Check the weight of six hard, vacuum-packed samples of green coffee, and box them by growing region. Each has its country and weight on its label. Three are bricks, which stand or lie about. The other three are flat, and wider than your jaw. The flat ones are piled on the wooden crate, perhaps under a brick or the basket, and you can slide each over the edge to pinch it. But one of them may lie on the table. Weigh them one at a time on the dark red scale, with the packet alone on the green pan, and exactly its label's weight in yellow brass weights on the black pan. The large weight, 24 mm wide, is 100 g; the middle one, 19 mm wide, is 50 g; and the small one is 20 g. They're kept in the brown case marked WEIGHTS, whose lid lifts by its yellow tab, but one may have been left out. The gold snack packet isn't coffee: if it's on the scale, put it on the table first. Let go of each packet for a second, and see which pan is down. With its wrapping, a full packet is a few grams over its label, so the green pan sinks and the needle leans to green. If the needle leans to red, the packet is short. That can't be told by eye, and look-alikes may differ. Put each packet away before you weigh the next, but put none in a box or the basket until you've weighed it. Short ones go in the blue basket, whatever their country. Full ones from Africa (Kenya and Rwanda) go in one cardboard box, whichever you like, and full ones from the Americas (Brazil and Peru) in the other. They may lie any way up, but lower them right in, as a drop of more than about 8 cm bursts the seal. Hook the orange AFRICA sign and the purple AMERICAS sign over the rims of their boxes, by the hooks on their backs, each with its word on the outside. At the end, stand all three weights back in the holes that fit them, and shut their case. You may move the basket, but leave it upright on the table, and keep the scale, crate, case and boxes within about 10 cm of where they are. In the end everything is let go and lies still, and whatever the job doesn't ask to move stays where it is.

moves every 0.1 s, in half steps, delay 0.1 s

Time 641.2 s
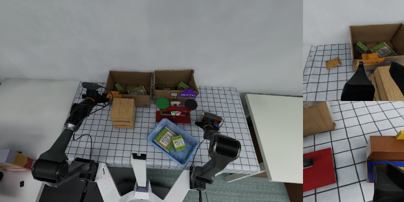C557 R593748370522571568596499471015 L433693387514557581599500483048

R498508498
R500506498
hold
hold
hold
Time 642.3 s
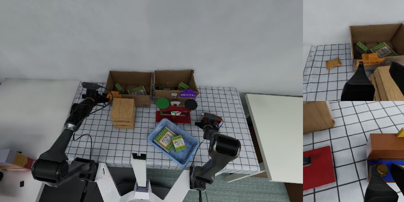C557 R593749369521572566596499470029 L433693387514557581599500483048

hold
hold
R500496502
R502472500500506506506
R504448496501510510506
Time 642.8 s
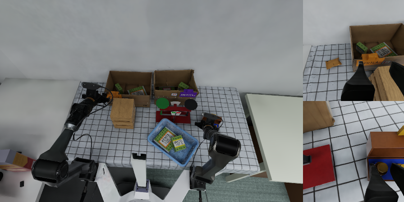C557 R593749369521573565596499470032 L433693387514557581599500483048

R507438493500530528518
R511444491498548544516
R517460493496564554525
R520472494497572560518
R524484500495578563525
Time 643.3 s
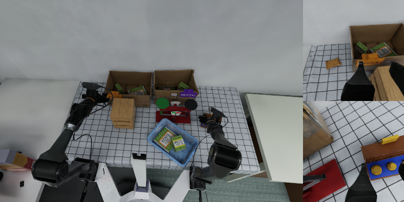C557 R594738369520579558578523442066 L433693387514557581599500483048

R526490504493578561518
R527496508493580559525
R527504506491582557517
R526506504488584555509
R526508504488584553500
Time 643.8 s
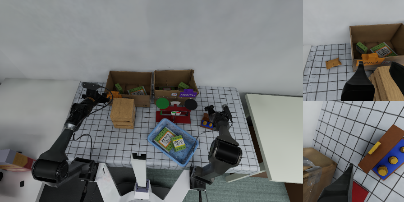C557 R600735372516588545523541412100 L433693387514557581599500483048

R522514498488576545500
R520520494485566539500
R513540493488546527500
R509558493491530517500
R505564494495516508500
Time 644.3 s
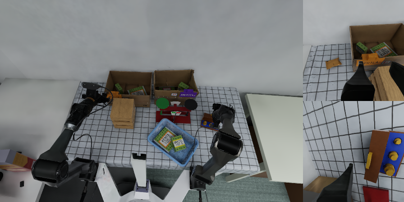C557 R603739372510594533478534409100 L433693387514557581599500483048

R506564496496510504500
R504544496498506502500
R504528496
R498508476
R491498459496504502500
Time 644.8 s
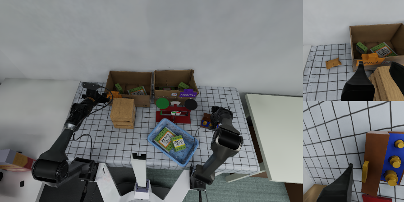C557 R603746372510594531475533409100 L433693387514557581599500483048

R485488439494504502500
R482478431494504502500
R480490423492504503500
R477506420490504503500
R480526423488504505500
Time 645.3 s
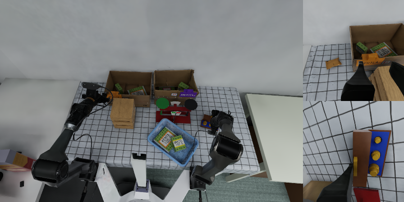C557 R599742360509595530474532409100 L433693387514557581599500483048

R482540429486504505500
R487544443486504503500
R490544457490502503500
R493536468490502503500
R498526478492502501500
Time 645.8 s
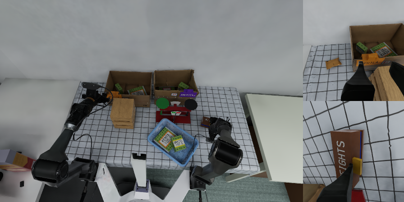C557 R596748351507597524472526408100 L433693387514557581599500483048

R501516490
R503514492
R501512492
R501512492
R501510492
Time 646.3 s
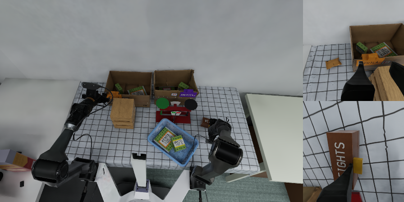C557 R596749350508597523471524407100 L433693387514557581599500483048

R500506494
R500506496
R500504496
R500504496
R500504496
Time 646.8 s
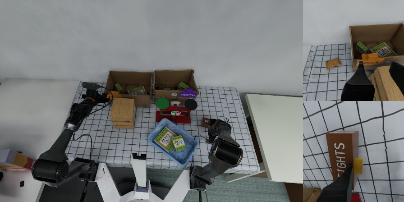C557 R596749350508597523471524407100 L433693387514557581599500483048

R500504496
R500504496
R500504496
R500504496
R498470496
R498438494
R486392503507480493500
R478352520517460485500
R463356535526434474500
R451372542529418465500
R446390547531410459500
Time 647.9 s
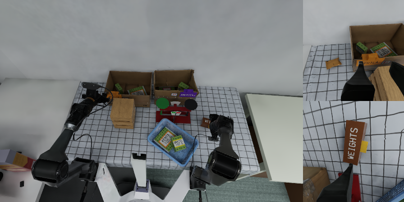C557 R591729352509594531499532405100 L433693387514557581599500483048

R446398549532408455500
R446400553534410453500
R446398557538412451500
R443396563540412449500
R441396563542414446500
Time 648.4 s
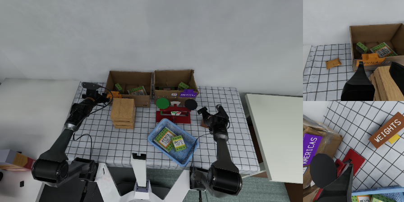C557 R580716360508585552562537431100 L433693387514557581599500483048

R439396565543416442500
R437396567545418440500
R437396567547424440500
R437396565547428440500
R448406554542442450500
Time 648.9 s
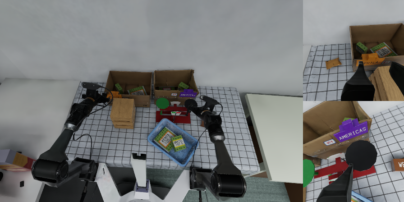C557 R567703372501569573597516483100 L433693387514557581599500483048

R457418544535454459500
R472440528524474476500
R483454517517486489500
R491462511514494497500
R493464509512496499500
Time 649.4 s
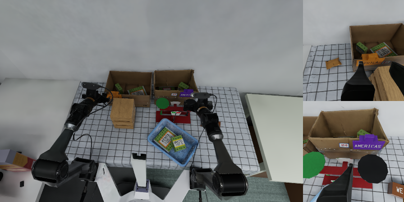C557 R563698376497561579600500503100 L433693387514557581599500483048

R493464509512496499500
R493464509512498501500
R495468506510498501500
R496478502508498501500
R498486500
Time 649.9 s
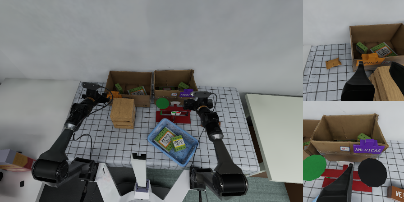C557 R562695378496558581600500505100 L433693387514557581599500483048

R498490498
R500494498
hold
hold
hold
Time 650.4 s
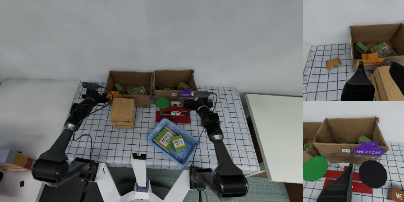C557 R562693377496557582600500505100 L433693387514557581599500483048

hold
hold
hold
hold
hold
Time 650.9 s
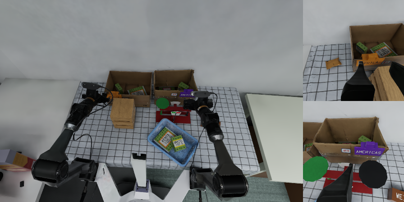C557 R562693377496557582600500505100 L433693387514557581599500483048

hold
hold
hold
hold
hold
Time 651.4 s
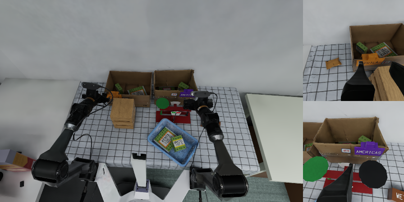C557 R562693377496557582600500505100 L433693387514557581599500483048

done
